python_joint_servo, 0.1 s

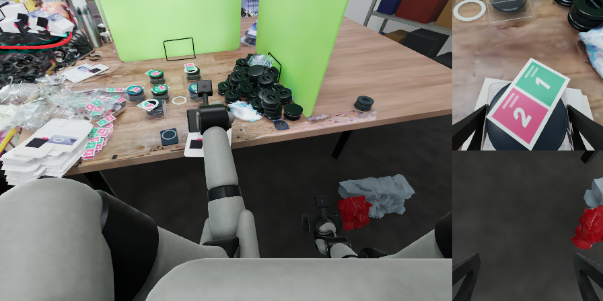R joints 2 -1 25 -41 -25 -13 -7, 490 -292 -314, 75 -11 -65, 0 -98 18, 89. L joints 9 -29 -7 -115 -37 63 -7, 636 122 45, 79 8 -61, 11 -99 2, 69. Torso joints 464. Base. Camera 63 59 491, 70 1 -72, 0 -100 0
right.servo_j([0.028, -0.022, 0.428, -0.723, -0.439, -0.221, -0.119])
right.gripper.move(0.089)
left.servo_j([0.155, -0.502, -0.129, -2.015, -0.649, 1.096, -0.131])
left.gripper.move(0.069)
torso.move(0.464)
base.move(0.000, 0.000, 0.000)

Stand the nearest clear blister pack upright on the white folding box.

left.servo_j([0.172, -0.482, -0.145, -2.017, -0.611, 1.090, -0.093])
left.gripper.move(0.063)
